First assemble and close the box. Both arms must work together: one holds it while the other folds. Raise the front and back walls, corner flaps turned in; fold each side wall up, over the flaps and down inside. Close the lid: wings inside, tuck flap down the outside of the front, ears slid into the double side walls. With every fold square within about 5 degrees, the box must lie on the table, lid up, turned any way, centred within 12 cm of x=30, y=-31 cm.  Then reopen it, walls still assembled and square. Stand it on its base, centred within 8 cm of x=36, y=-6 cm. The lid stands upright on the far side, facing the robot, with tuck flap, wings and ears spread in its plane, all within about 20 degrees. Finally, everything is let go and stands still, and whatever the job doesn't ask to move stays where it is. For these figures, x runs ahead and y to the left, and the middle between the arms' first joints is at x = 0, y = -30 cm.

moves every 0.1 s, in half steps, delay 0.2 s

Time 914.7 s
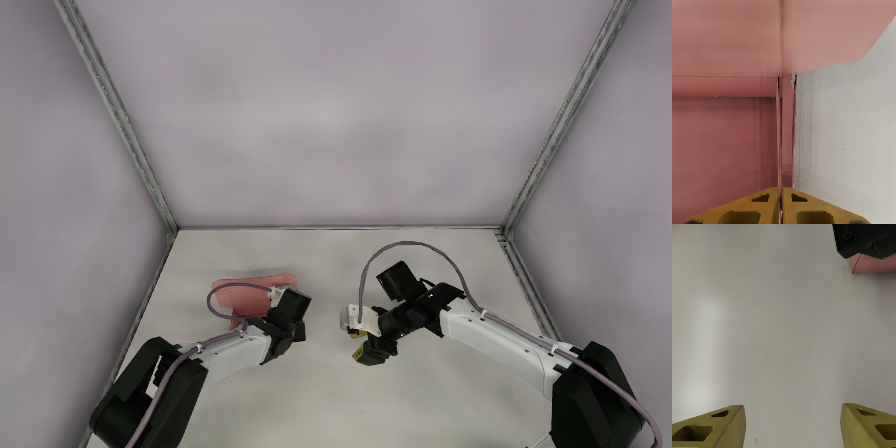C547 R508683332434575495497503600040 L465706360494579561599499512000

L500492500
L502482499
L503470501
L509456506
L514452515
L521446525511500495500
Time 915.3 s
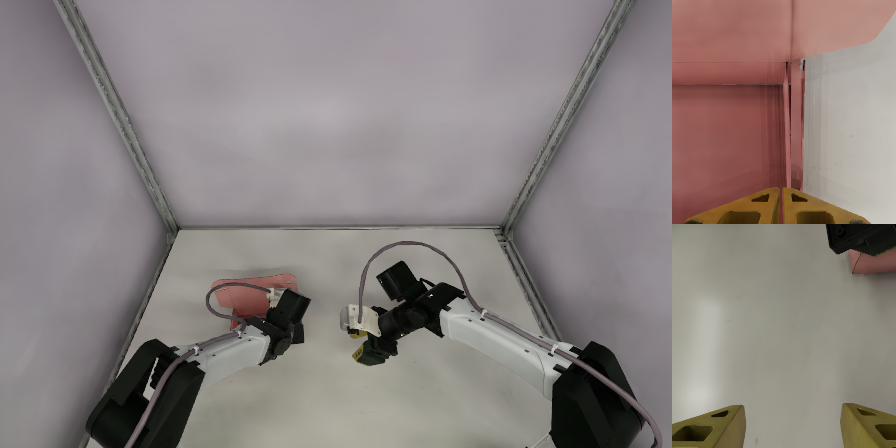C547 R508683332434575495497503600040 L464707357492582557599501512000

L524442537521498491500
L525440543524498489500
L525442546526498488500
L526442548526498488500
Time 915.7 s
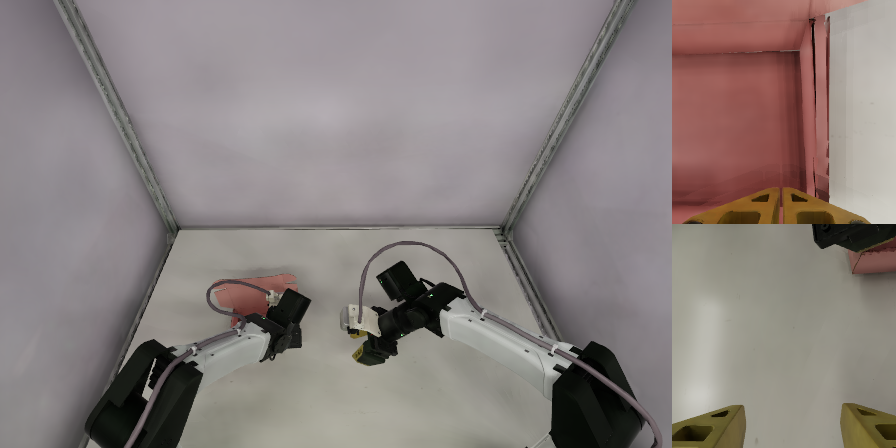C547 R508683332434575495497503600040 L462707354490586551599506511000

L526442548526498488500
L527442549526498488500
L527442549526498488500
L528440551527498487500
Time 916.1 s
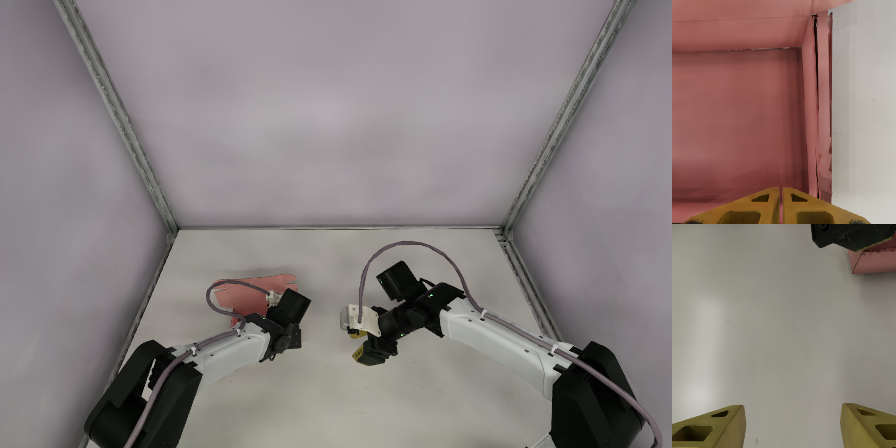C547 R508683332434575495497503600040 L462708353489586550599506511000

L528440551527498487500
L528442551527498487500
L528442551527498487500
L528440551527498487500
L528442551527498487500
L528442551527498487500
L528440551527498487500
L528440551527498487500
L528440551527498487500
L528440551527498487500
L528440551527498487500
L525446546526498488500
L519462538521498491500
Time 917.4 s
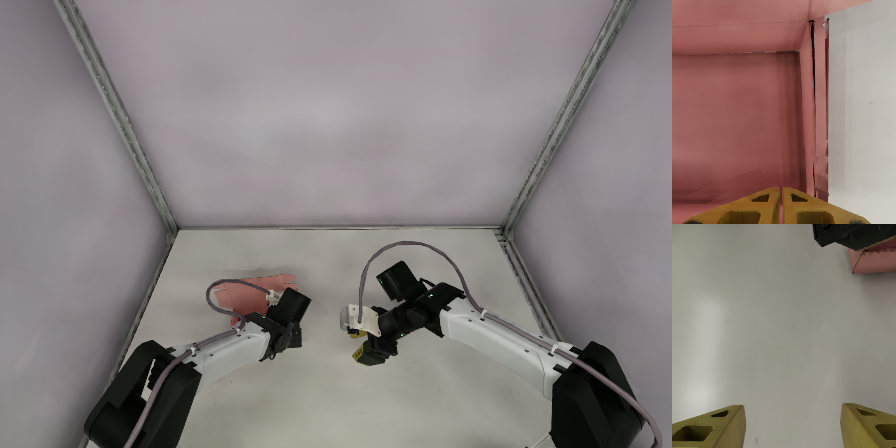C547 R508683332434575495497503600040 L463706354490585551599505511000

L512478526516498495500
L510486520512498497500
L509488518512498497500
L509488518511498498500
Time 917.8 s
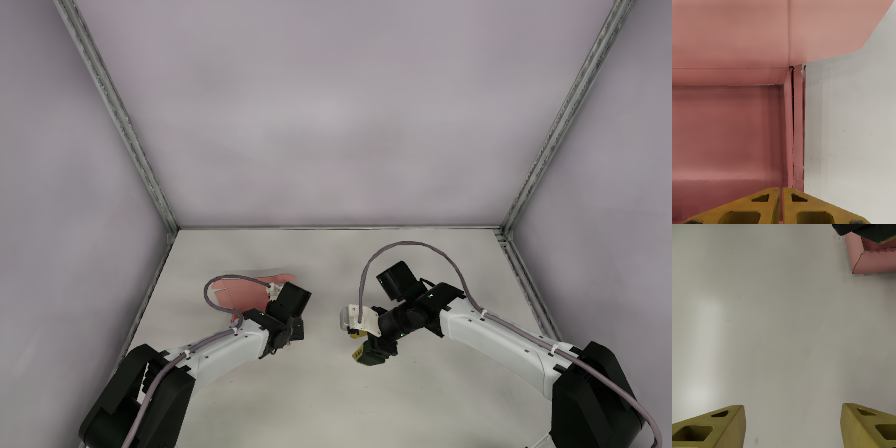C547 R508683332434575495497503600040 L464702357493583556599501511000

L509490521511498498515
L510494522511496498515
L511496524511496498525
L512500526511498498516
L510508527511498498508
L508518528509498499500
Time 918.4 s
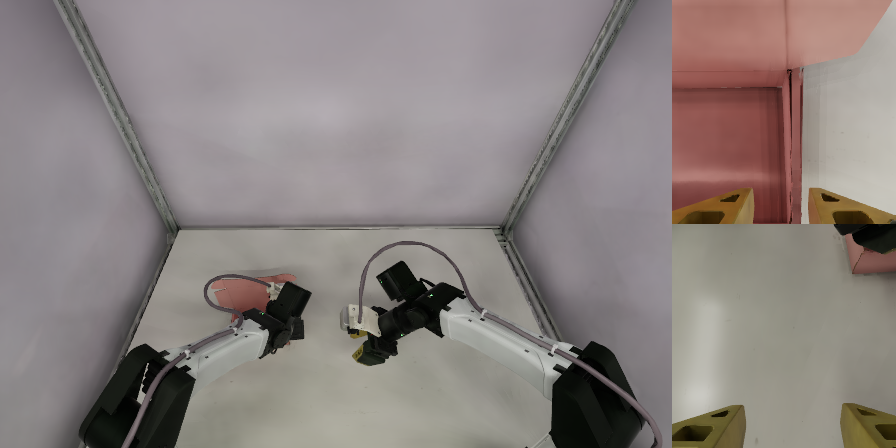C547 R508683332434575495497503600040 L465701358493582556599501511026

L506520525507496500500
L504526521506496501500
L501528521506498501500
L501526521506498501500
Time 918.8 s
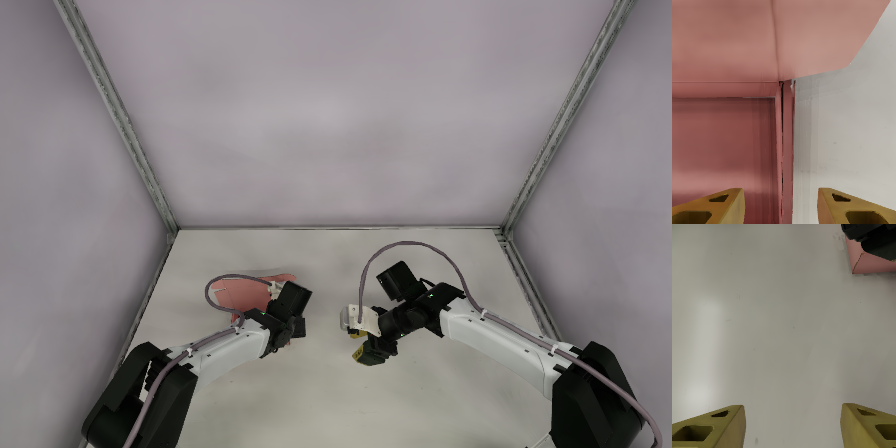C547 R508683332434575495497503600040 L466702359494581558599500511030

L500532519
L499536517
L498536515
L496532512
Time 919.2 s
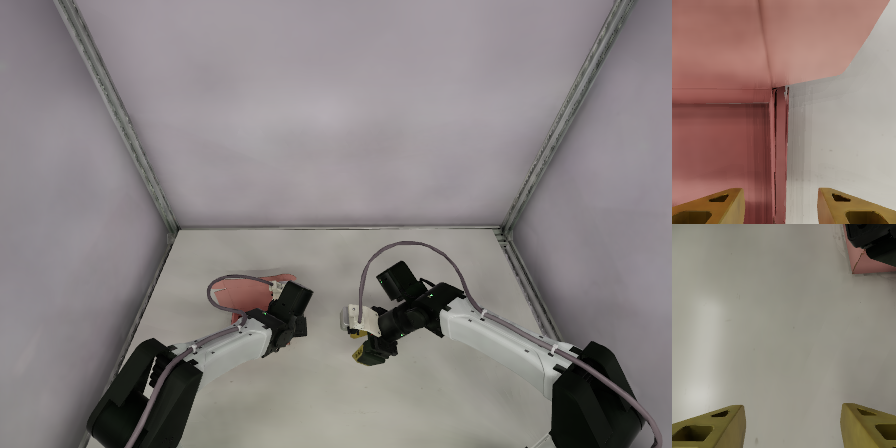C547 R508683332434575495497503600040 L466703361495581559599499511030

L497528509
L495526508
L496528505
L496528505
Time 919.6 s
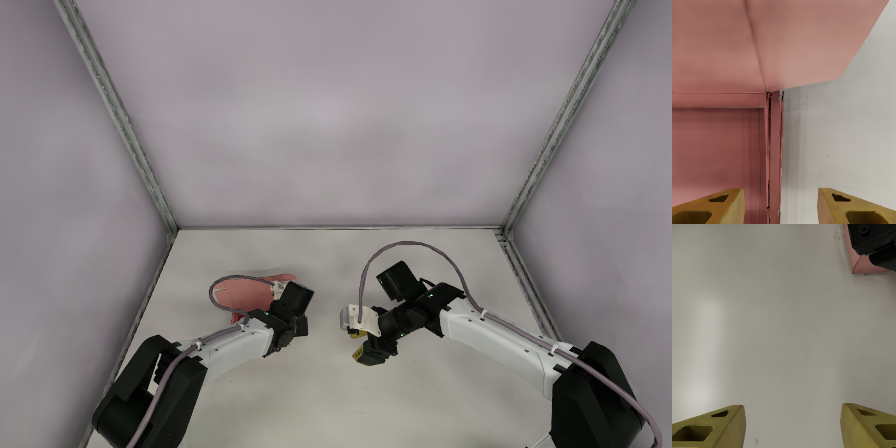C547 R508683332434575495497503600040 L467704362495580560599498511030

L494528506
L493528504
L493528504
L493528504
L495528503
L496528505
L495526503
L494520502
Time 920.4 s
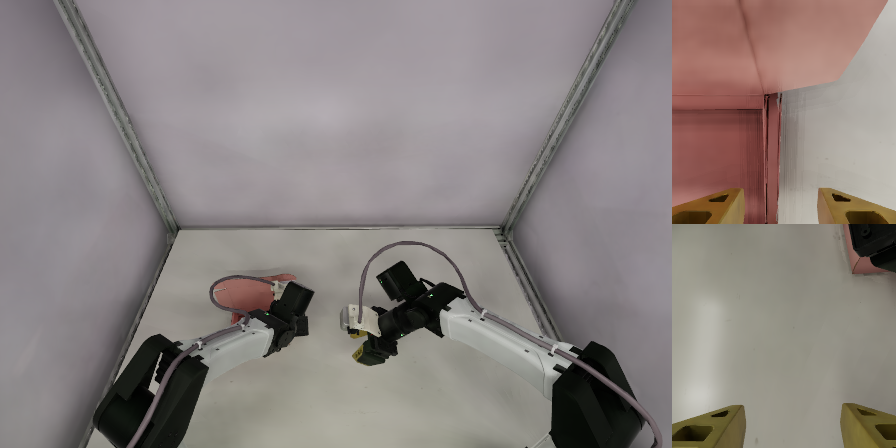C547 R508683332434575495497503600040 L467704362495580560599498511030

L494518502
L494520502
L494520502
L494520502
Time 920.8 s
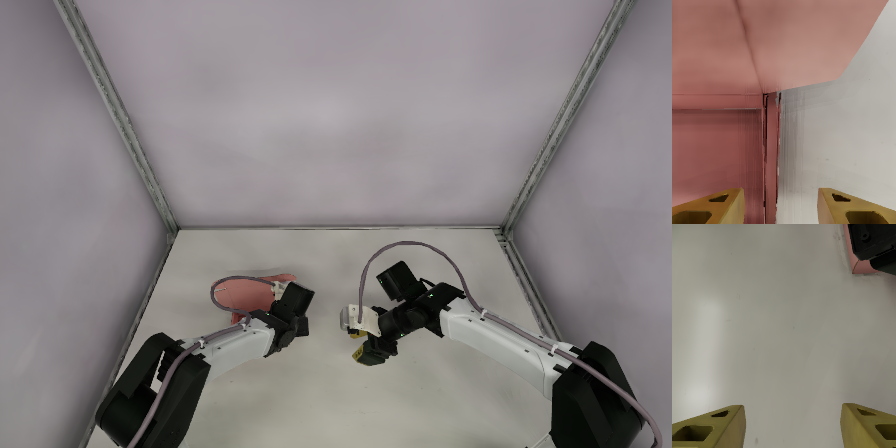C547 R508683332434575495497503600040 L467705362495580560599498511030

L493520500
L493520500
L493516500
L494512502
L495510503
L494510502
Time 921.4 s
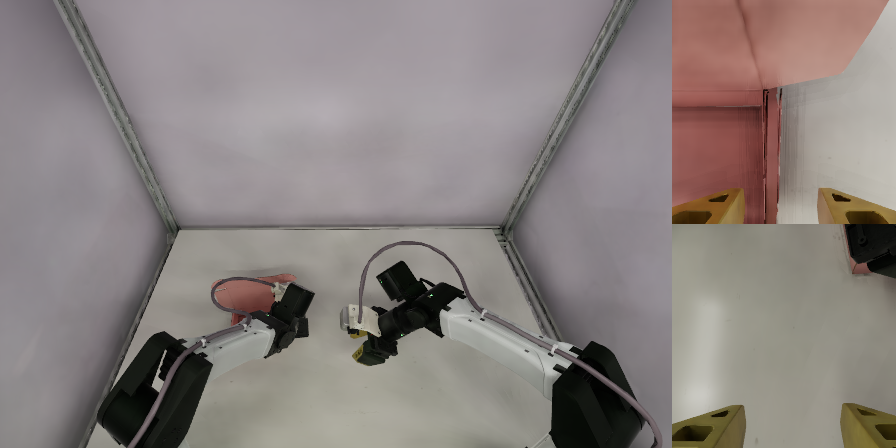C547 R508683332434575495497503600040 L467706362495580560599499511030

L494512502
L494512502
L492516503
L492520503
L491526504501498502495
L491528504501498502495
L491526504501498502494
L492524505501498502495
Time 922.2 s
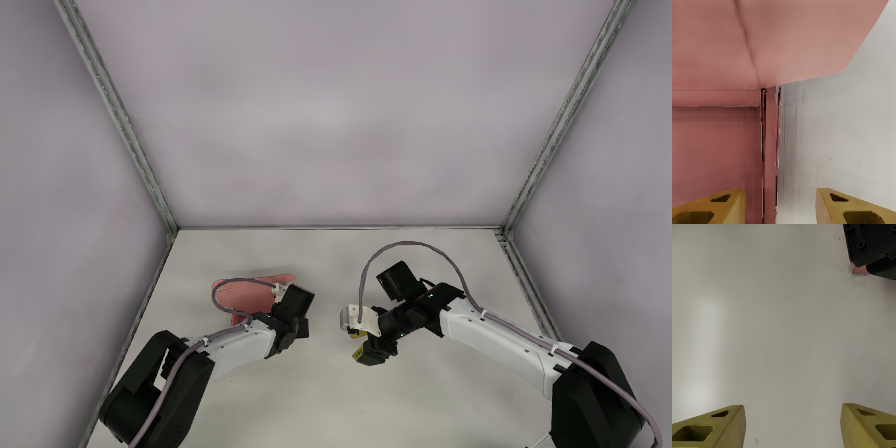C547 R508683332434575495497503600040 L467707362495580560599499510028

L492518505
L493514504
L492512503
L492512503
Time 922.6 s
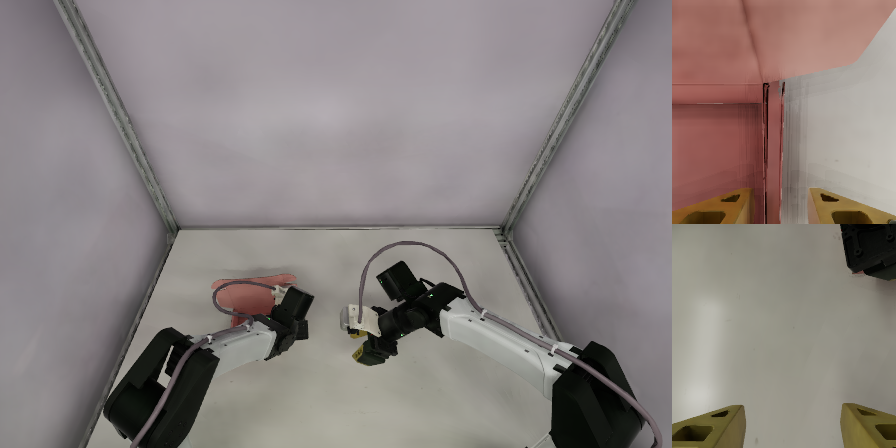C547 R508683332434575495497503600040 L467709362495580560599499511021

L492512503
L494512502
L493514500
L493512500
L493512500
L493512500
L493514500
L493512500
L493512500
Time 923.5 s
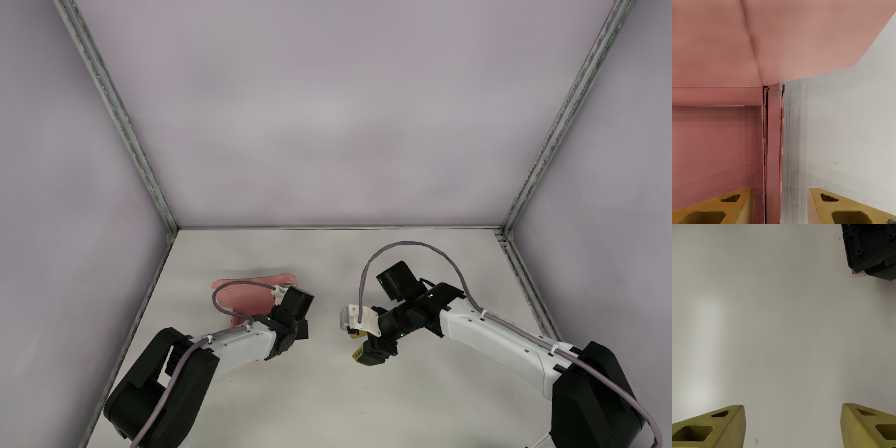C547 R508683332434575495497503600040 L467709362495580560599498511021

L494508502
L494508502
L494508502
L494508502
L494508502
L494508502
L494508502
L494506502
L496504500
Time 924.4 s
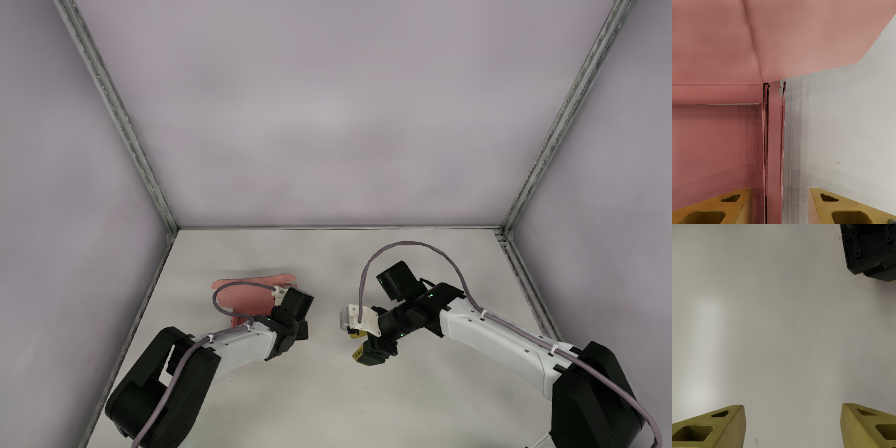C547 R508683332434575495497503600040 L467710362495580560599499511021

hold
hold
hold
L498500501501498502495
